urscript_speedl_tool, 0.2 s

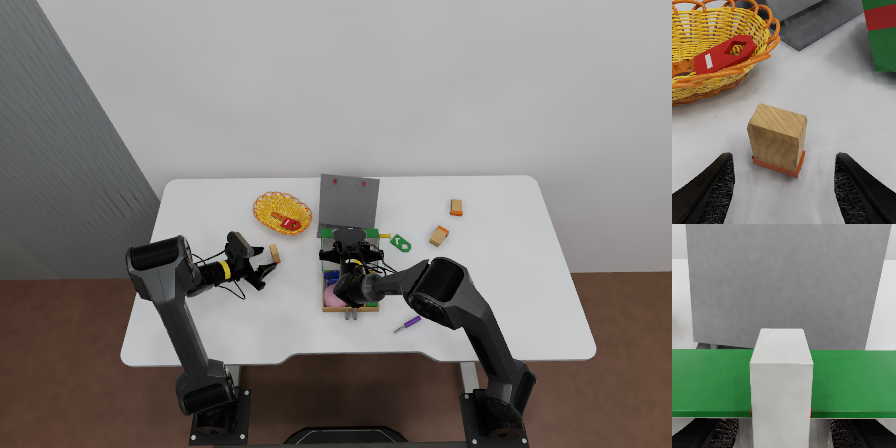R 39 939 554, 0 49 87, 100 0 0, 43. L -190 985 524, 66 50 56, 64 0 -77, 56. Camera 1027, 0 84 54, 100 0 0

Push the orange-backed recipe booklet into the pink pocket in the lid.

speedl(in_tool([-0.008, -0.005, -0.005, 0.00, 0.00, 0.00]), a=5) # right
rq_move(177) # right
speedl(in_tool([0.000, 0.000, 0.000, 0.00, 0.00, 0.00]), a=5) # left
rq_move(109) # left
